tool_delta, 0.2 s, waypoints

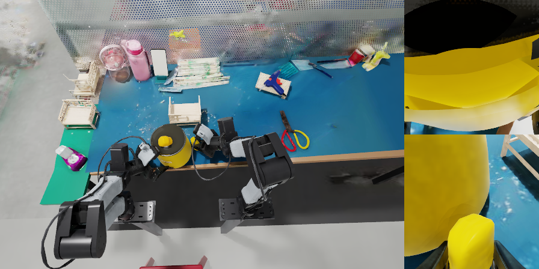R -6 904 434, -76 59 27, 36 2 93, 36. L -160 899 360, 67 54 51, 61 -2 -79, 98. Camera 940, 2 88 47, 100 -2 0

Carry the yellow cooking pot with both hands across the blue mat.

R498499501500499500464 L503499499500501501500
